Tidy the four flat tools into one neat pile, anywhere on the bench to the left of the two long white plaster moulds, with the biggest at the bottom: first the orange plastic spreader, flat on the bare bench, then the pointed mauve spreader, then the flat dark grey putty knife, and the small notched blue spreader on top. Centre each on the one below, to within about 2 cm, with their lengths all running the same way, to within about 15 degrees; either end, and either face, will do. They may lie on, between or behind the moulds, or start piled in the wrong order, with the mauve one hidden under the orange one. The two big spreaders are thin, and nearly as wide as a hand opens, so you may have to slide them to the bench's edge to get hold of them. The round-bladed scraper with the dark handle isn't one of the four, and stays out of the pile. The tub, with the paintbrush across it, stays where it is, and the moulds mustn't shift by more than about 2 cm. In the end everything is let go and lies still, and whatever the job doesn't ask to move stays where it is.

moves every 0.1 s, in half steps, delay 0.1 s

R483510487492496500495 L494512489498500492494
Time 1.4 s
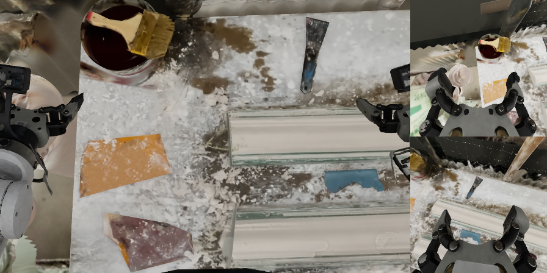C578 R582713317478560577596497529121e617711202 L433705316507556582599504489120e392717211

R466518474484492501495 L488524478497500482494
R452522465480490502487 L480534469495500476484e492506426
R448526461476490503489e527460511 L477540466495500473487e494504416
R450524465478490502493e531450510 L473538469496498478492
R454524464480490500489 L475538468495500476486
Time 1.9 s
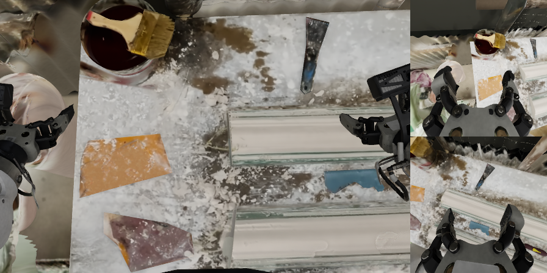C578 R572719309472571565594505535107e620706204 L430711310518556581598486488103e392719198

R450526461476490501490 L477540464495500473488
R452524465478490502493e521456522 L471538469495498476492
R453522466478490504489e521452522 L473538469495498476487e527506442
R453528460476492501490 L475540466495498473488e530506443
R456524464478492502494 L475538468493498477492
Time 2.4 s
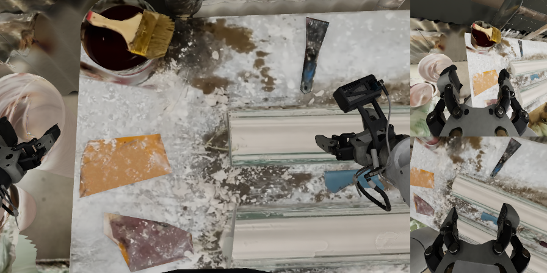C578 R560726299466582546590515540090e624697209 L425720302532553579592463487084e400723182

R450520465479492506488e498490531 L473538469493498477486
R446524462475494507489e496492533 L475538466495500473487
R457524466478494502493 L473538469495498476493
R453522466478494504489 L473538469495498476487
R448526463475494507490 L475538466495500473488
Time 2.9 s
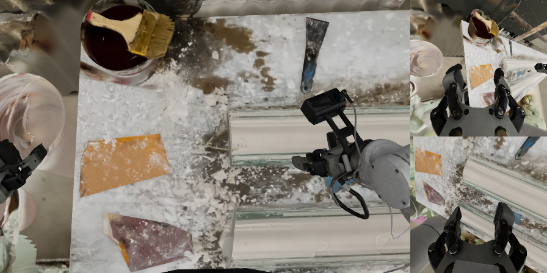C578 R548733289461588525587527540074e623697216 L420729294544548576582443488065e407724172

R451524467477496507494e492498530 L475538468493498477492
R453524466479496506489e496492529 L476538470493498477486
R454526462476496505489 L477538468495500474487
R450524461476496505493 L475538468495500476492
R448524461477498507489 L478538470495500476487
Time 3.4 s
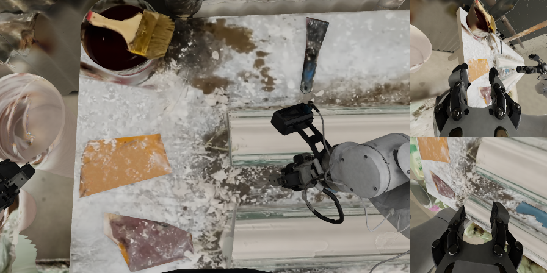C578 R536739279455589504584540536057e619701223 L416737286555539574567426490044e411723167

R448526461477498507490e487502525 L478540470495500474488
R445530458477498507494e489498527 L477540468493498475493e491486483
R450530461478498504490 L480540469493498477500e484484483
R447528457477500507491 L486544468493502477500
R444526456477500507494 L488546468493502475500
